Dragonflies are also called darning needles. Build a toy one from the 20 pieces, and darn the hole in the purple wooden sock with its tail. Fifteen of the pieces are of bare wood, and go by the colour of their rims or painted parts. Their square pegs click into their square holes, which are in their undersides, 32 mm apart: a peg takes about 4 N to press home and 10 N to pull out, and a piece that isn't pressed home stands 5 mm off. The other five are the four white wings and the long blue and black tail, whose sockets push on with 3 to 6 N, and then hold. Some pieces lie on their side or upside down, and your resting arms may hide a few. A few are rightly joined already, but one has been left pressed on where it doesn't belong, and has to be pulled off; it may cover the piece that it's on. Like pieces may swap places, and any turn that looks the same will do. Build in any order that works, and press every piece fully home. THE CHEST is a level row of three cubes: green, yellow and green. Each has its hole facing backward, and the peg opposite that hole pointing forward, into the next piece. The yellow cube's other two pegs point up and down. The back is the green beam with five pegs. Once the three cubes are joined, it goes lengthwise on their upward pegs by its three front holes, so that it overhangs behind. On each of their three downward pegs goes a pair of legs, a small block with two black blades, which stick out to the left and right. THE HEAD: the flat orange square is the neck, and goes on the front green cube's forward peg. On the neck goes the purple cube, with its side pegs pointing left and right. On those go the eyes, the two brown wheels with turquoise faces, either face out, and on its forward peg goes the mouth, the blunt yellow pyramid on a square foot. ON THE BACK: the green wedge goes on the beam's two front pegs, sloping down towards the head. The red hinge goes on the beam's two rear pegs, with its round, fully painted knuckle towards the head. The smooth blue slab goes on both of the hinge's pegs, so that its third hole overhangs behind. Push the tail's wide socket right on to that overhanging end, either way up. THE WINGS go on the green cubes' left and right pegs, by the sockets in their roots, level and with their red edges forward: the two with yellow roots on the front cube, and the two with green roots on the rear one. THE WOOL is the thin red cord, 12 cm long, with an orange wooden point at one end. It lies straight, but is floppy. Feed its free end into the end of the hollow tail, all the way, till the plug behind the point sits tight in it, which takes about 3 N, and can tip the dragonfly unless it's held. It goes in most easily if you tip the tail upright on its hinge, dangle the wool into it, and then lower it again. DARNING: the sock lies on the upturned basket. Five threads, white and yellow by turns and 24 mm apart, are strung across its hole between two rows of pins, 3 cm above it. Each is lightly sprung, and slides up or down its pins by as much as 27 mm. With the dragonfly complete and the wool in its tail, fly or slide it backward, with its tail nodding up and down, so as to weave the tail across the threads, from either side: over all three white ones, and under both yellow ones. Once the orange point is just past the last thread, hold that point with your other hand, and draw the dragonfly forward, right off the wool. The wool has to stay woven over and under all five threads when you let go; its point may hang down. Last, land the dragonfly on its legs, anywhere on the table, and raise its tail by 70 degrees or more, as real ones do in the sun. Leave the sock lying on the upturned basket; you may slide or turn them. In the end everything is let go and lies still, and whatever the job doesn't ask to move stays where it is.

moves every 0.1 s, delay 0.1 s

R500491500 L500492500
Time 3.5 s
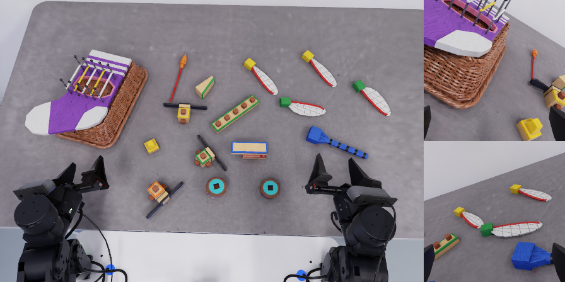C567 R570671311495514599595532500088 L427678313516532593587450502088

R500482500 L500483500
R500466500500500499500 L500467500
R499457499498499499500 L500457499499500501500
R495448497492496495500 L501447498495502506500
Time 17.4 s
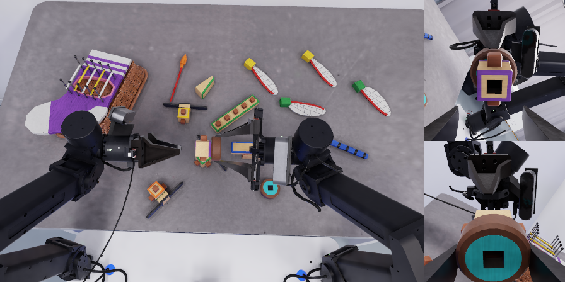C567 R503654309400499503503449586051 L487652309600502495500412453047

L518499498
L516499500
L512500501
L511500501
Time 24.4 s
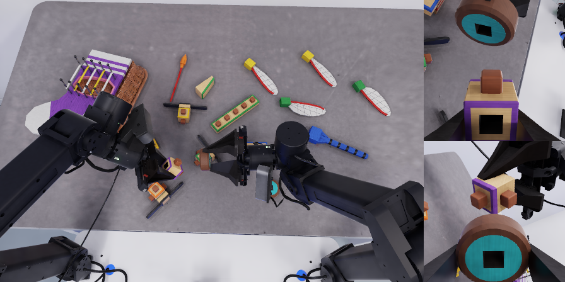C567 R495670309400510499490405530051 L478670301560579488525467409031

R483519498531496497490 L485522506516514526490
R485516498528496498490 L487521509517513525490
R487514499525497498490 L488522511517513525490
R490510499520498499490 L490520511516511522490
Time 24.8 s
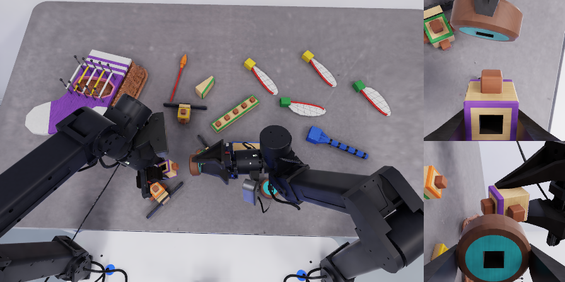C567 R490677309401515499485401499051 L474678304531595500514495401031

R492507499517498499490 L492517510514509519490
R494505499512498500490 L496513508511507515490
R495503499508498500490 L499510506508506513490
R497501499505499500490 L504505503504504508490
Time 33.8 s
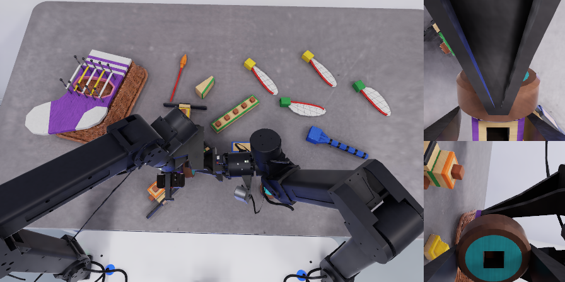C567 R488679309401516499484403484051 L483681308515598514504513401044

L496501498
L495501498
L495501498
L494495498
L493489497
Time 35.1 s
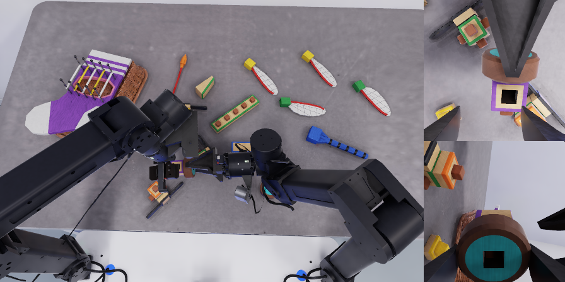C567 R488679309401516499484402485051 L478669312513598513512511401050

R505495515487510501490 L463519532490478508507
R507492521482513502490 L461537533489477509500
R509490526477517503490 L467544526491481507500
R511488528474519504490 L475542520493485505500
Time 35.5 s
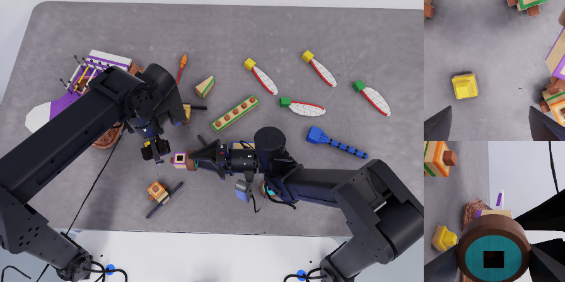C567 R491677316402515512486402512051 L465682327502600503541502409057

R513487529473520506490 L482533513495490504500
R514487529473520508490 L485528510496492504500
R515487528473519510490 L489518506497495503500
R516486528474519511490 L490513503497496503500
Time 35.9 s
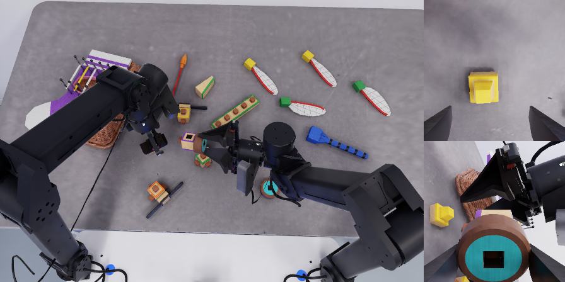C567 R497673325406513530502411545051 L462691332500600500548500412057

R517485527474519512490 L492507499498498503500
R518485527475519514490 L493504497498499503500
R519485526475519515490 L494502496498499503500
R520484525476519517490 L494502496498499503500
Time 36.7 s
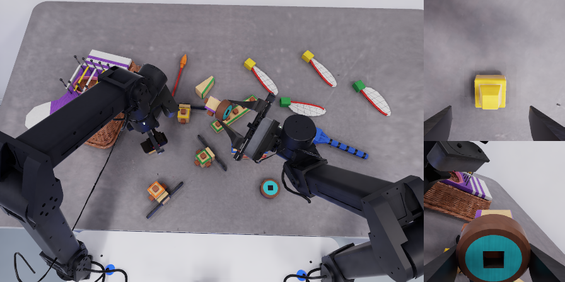C567 R511664341423507563557462573051 L462692332500600500550500413057

R525481521481517523490 L494502496498500503500
R525481520482517524490 L494501496498500503500
R523482517485515523490 L494501496498500503500
R521483514487513521490 L494502496498499503500
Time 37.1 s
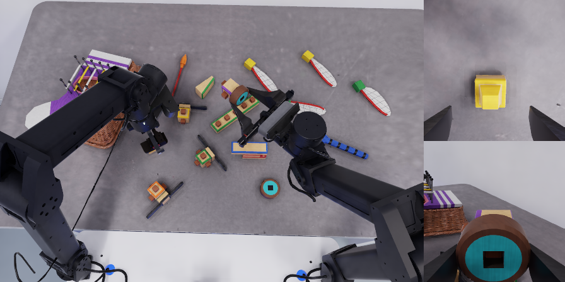C567 R519659347435503576576496565051 L462692332500600500550500413057

R517484511491510517490 L494502496498499503500
R514487509494508513490 L494502496498500502500
R510490507496506509490 L494501496498500502500
R508491505498504507490 L494501496498500503500
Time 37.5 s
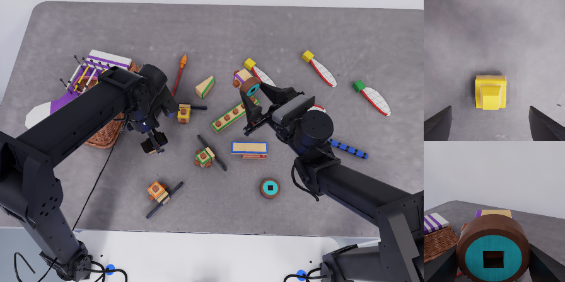C567 R523657349440501580580513559051 L462692332500600500550500413057

R505492503500503504490 L494501496498499503500
R503493502501502502490 L494501496498499503500
R502493502 L494501496498500502500
R501494502 L494501496498500502500
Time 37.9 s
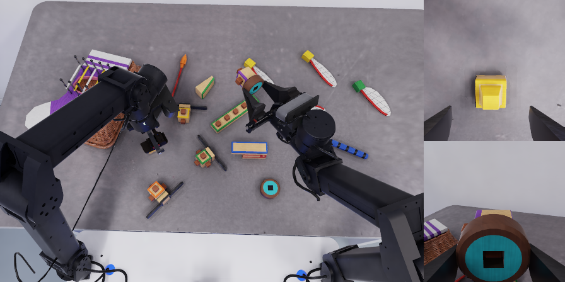C567 R524656349441501581580516558051 L462692332500600500550500413057

R501494502 L494501496498500503500
R502494502 L494501496498499503500
R502494502 L494501496498499503500
R501494502 L494501496498500503500
R502494502 L494501496498500502500
R502495502 L494501496498500502500
R502495502 L494501496498500503500
R502495501 L494501495498499503500
R502495501 L494501495497500503500
R501495501 L494501495497500503500
R501495502 L494501495498500502500
R502494502 L494501495498499502500
R501495501 L494501496498499502500
R501495501 L494500496498500502500
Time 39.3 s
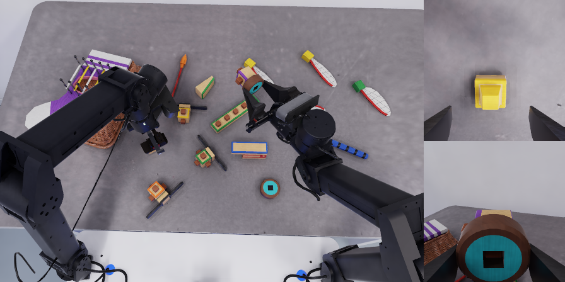C567 R524656349441501581580516558051 L462692332500600500550500413057

R502495502 L494500496498500502500
R502495502 L494500496498500502500
R501495501 L494500496498500502500
R501495501 L495500496498500502500
R501495502 L495500496498500502500
R501495502 L495500496498500502500
R502495501 L495500496498500502500
R501495501 L495500496498500502500
R501495502 L495500497
R501495502 L496500498
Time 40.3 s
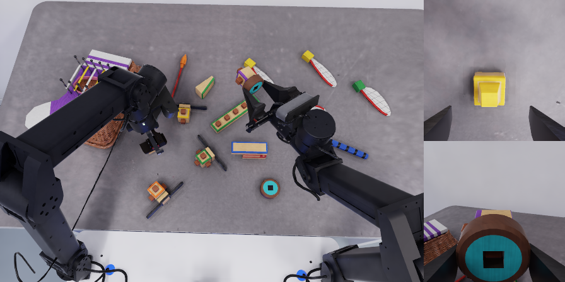C567 R524656349441501581580516558051 L461692331499600498550499413057

R501495501 L497500499
R501495501 L498500499
R501495501 L498500499
R501495502 L498500499
R501495502 L498500499
R501495501
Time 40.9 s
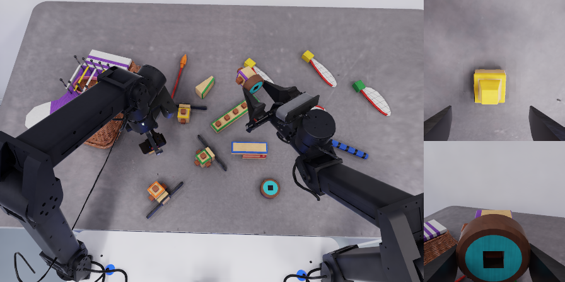C567 R524656349442501581580516558051 L461692331499600498550499413057

R501495501
R501495501
R501495501
R501495501
R501496501
R500497501
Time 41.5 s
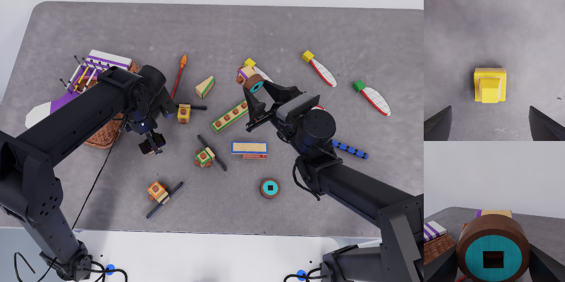C567 R524656349442500581580516557051 L460692331498600498550499413057

hold
hold
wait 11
L499504500
L499508500
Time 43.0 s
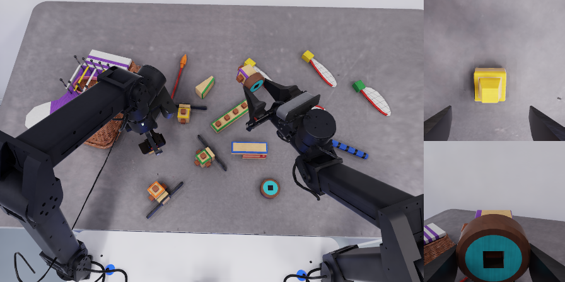C567 R524655350442499582581515557051 L460693331498600497550499413057

L499514501500500501500
L499518502
L500518501
L501515502
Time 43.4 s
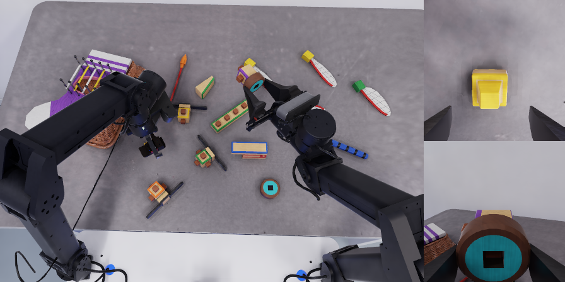C567 R524655350442499582581515557051 L459698331497600497550499413057

L501516503
L501521502
L501519501
L501516502
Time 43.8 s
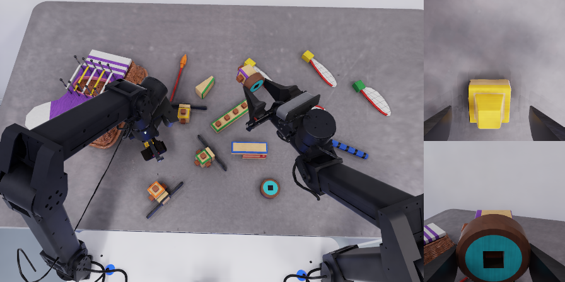C567 R524655350442499582581515557051 L459704330497600497550499413057

L501509502
L501505502
L500502502500500500460
L500502501500500500460
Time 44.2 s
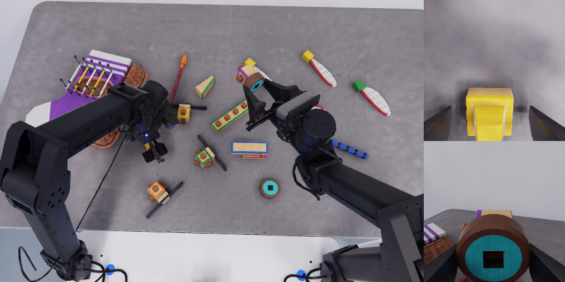C567 R524655350442499582581515557051 L460706331497600498550499413044

L501502501500500500473
L501502501500500500486
L501502501500500500486
L501502501500500500486
L501500501
L501497501
L500491500
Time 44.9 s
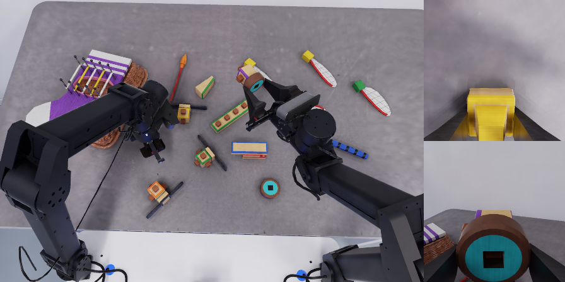C567 R524655350442499582581515557051 L460706331497600498550499413031

L500486499
L500480499
L500476499
L500484498
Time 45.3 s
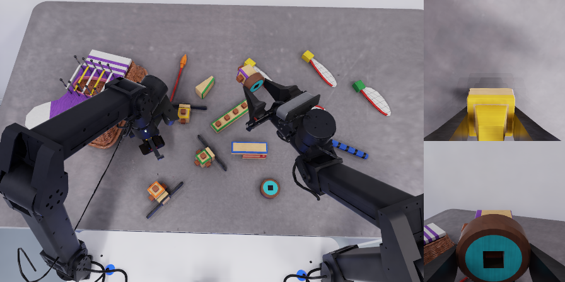C567 R524655350442499582581515557051 L460700332497600498550499413031

L500493498
L500499498
hold
hold
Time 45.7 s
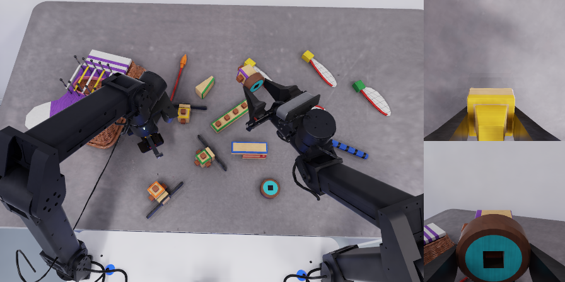C567 R524655350442499582581515557051 L460698331497600498550499413031

L504496500499497497490
L507493501498494494490
L514488503497489489490
L519485503496486485490
L524482505495482480490
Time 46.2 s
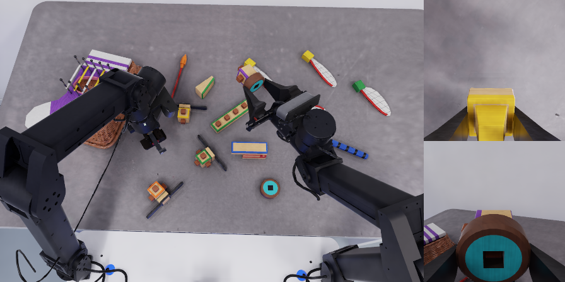C567 R524655350442499582581515557051 L465693333512599495560489421031

L528479505495480477490
L530476507495479476490
L530474509496478476490
L531474509496478476490
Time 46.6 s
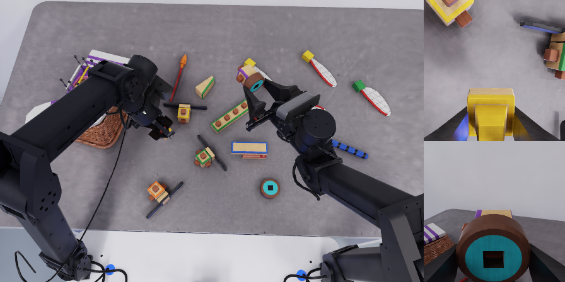C567 R524655350442499582581515557051 L475685336540591496573466441031

L530474509495478475490
L530474510495478475490
L530473511496478475490
L529472512496478476490
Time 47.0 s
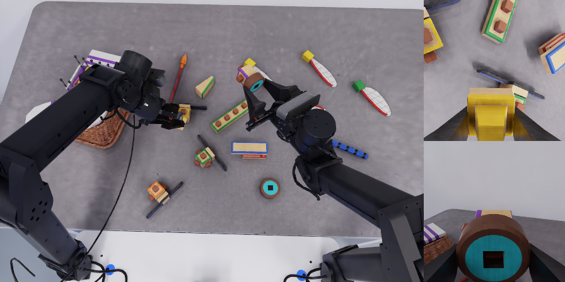C567 R524655350442499582581515557051 L485677339565576506573441465031

L530471512497479475490
L530471512497479475490
L530470513497479475490
L529468514497478475490
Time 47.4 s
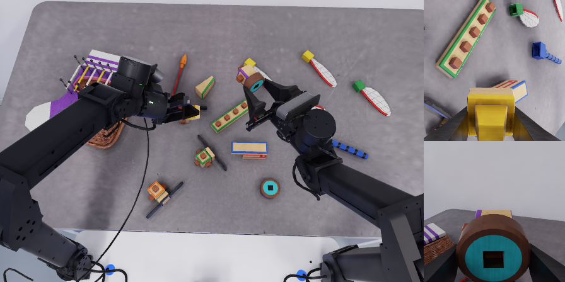C567 R524655350442499582581515557051 L494669342579559519561423485031

L528468514497478475490
L527467515497477475490
L526467515497477475490
L522469514498479477490
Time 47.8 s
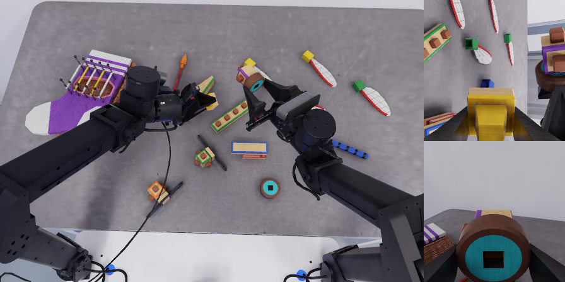C567 R524655350442499582581515557051 L504661345585537538539408504031

L519472513499482480490
L516479513499485484490
L514485512499488487490
L511490511500493492490
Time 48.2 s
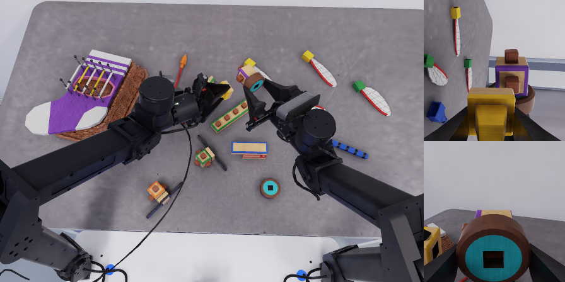C567 R524655350442499582581515557051 L511655348582523553519403513031

L509492510501496495490
L505495507502498498490
L502496503
L500495502
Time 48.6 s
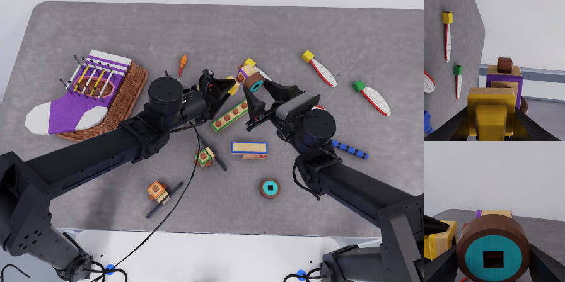C567 R524655350442499582581515557051 L513654350581521555515402514031

L500495502
L500495502
L500495502
L500496501
L500498501
hold
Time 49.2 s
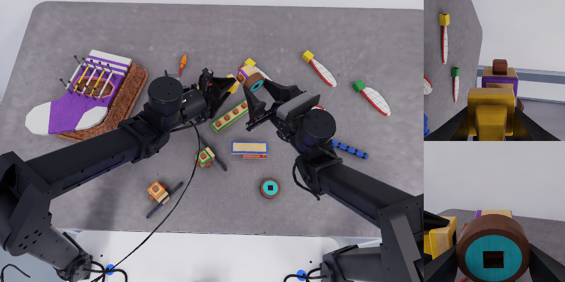C567 R524655350442499582581515557051 L513653351581519556515402513031

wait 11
L501499500
L502498500500501500490
L503497501500502500490
L504498500500503500490
L503500500
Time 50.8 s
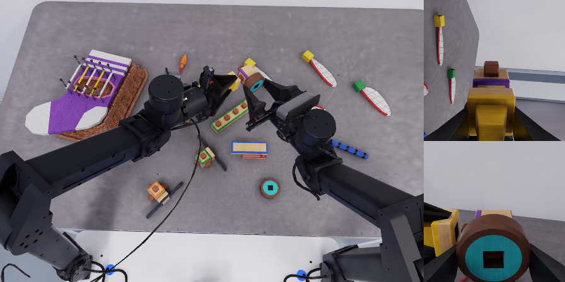C567 R524655350442499582581515557051 L514651352581518556514402511031

L501502499
L500502499
L500502499
L500502499
L500502499
L500502499
hold
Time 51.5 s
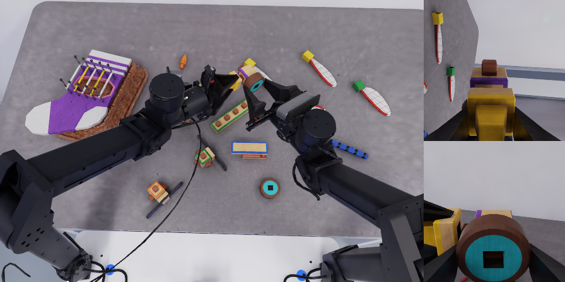C567 R524655350442499582581515557051 L515651351582518555514402511031

hold
hold
L500501500500501499490
L500501499
L501501500
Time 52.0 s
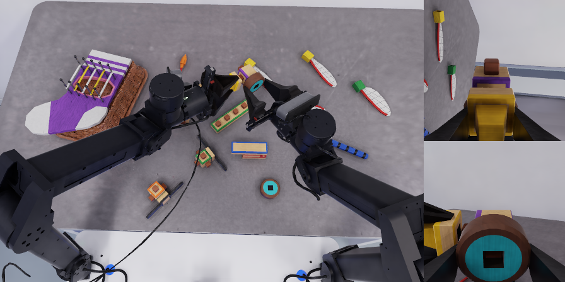C567 R524655350442499582581515557051 L515652351582518554514402511031

L502500502
L503499502
L503498502
L503497502
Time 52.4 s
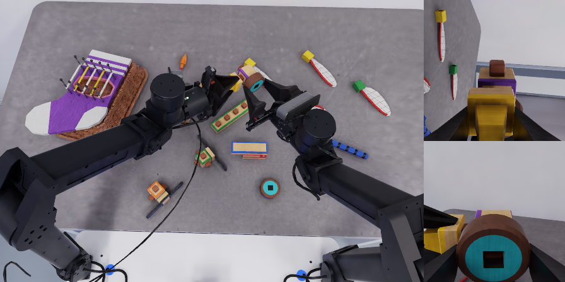C567 R524655350443499582581515557051 L515653352582518554514402511031

L504498502
L503498501
R498500498 L502498500
R498500498 L501498500
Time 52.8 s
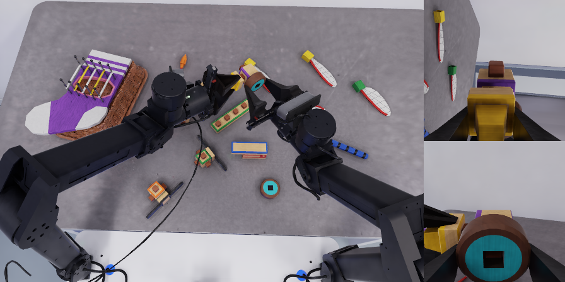C567 R525655350444499583581516556051 L516653352582518554514402511031

R498500498 L502498499
R498500498 L502498499
R498500498 L501498499
R498500498 L501499499
R498500498 L501499500
R498500498 L501498500
R498500498 L501498500
R498500498 L501498500
R498500498
R498500499 L501498500
R498500499 L501498500
R498500499 L501499499
R498500499 L501498499
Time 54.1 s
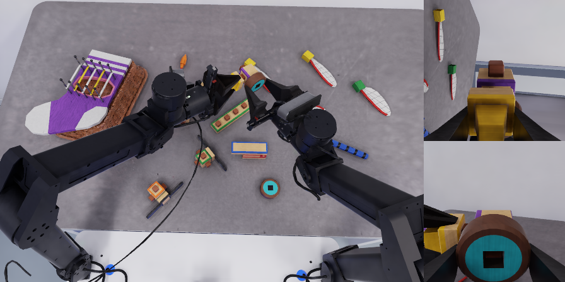C567 R525655350443499582581516556051 L516652352583518553514402511031

R498500499 L501499500
R498500499
R498500499
R498500499
R498500499
R498500499
R498500499
R498500499
hold
L501498499
L502497499500501500490
L502496499
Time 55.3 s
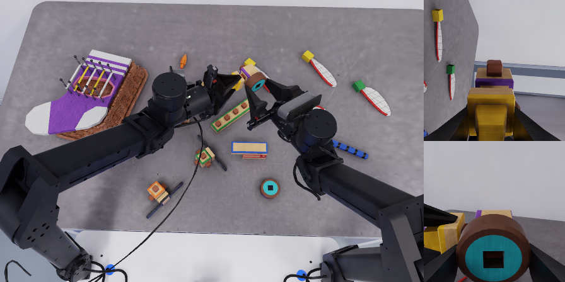C567 R524655350442499582581516557051 L517652352583517554514401511031

L501497499
R502501502 L501498499
R502501502 L501498499
R502501502 L500499499
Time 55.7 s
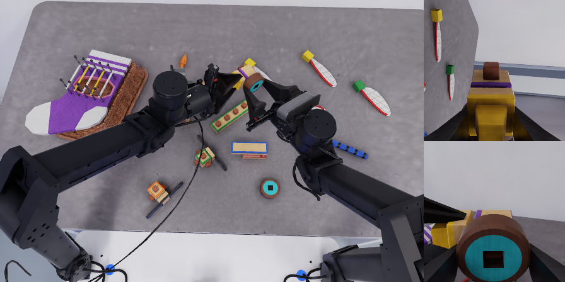C567 R524655349442499581580516558051 L517652353583518554514402511031

R502501501 L500500499
R502501501
R502501501
R502501501
R502501501
R501501501
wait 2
R499500499500500500490 L501501500
R496499498501498500490 L502502501
R496499498 L502503501
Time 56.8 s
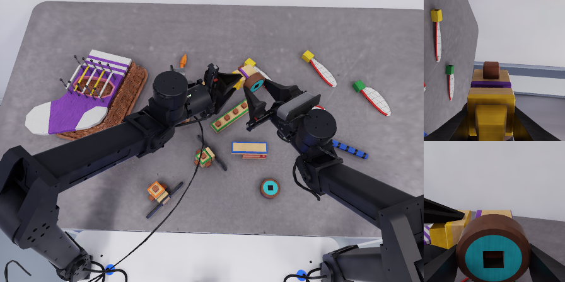C567 R524655350442499582581516557051 L517652353583517554513401511031

R494498496501497500490 L502503500
R492497494501495500490 L502503500500500501490
R492497494501495500490 L502503500
R490496493502494500490 L502503500
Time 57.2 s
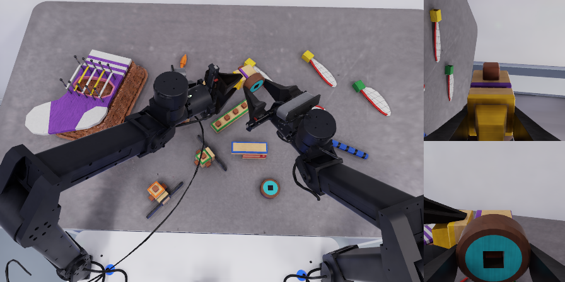C567 R524655349442500581580516557051 L517652353583517554513401511031

R488495491502492501490 L502502499
R488495491502492501490 L502502499
R487494490503492501490 L502502499499501501490
R485494488503490501490 L502503499
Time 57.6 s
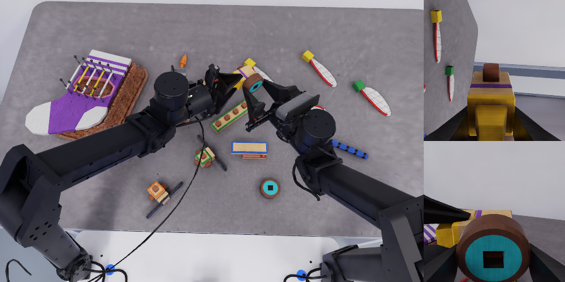C567 R523655349442499581580516558051 L517652353583517554514401511031

R484494488503490501490 L502503499
R482493486503488501490 L502504499
R480492484503487501490 L503504499
R479492484503487501490 L503504499
R477492482504485501490 L503504499
R475491480504484501490 L503505499
R475490480504484501490 L503505499
R473490478504482501490 L503505499
R470490476505481501490 L504505499
R470489476505481501490 L504505499
R468488474505479501490 L504506499
R466488472505478501490 L504506499499501502490
R465488471505478501490 L504506498
R500500500500500500490 L500500500500500500490
hold
R498499499
R498499499
R498499499500499500515
R498499498500499500515
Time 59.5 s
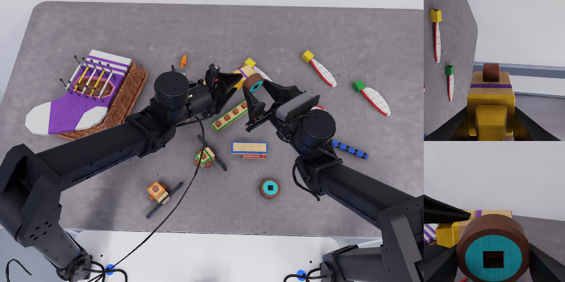C567 R523655349442499581580515558054 L517652353583517554514401510031

R498499499500499500511
hold
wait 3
R506499494
R511500488
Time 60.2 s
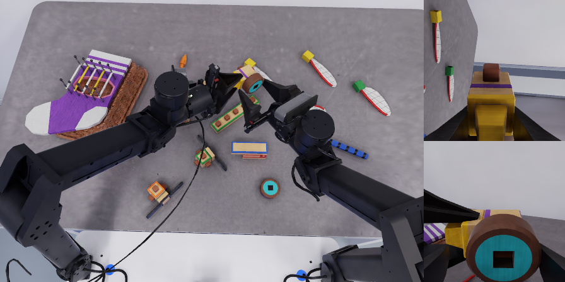C567 R523655347440499580579515559066 L518652352584517552513401510031

R516500481
R519500479 L496501505500497501490
R518500480 L494501508500496501490
R516501484 L494501507500496501490
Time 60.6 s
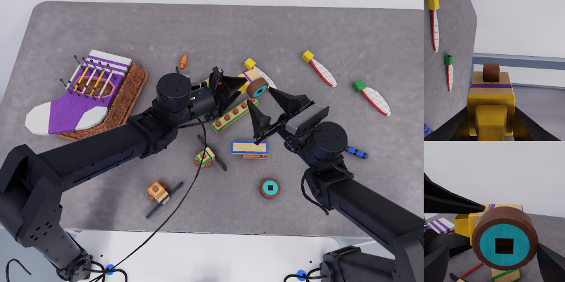C567 R527654339437499578577515562066 L518652352584517552513401510031

R514502495500504500500 L494502498500501504490
R510502502499505500500 L491504492500505507490
R508501504500505500500 L484506484501509512490
R508501505500505500500 L479509478501513516490
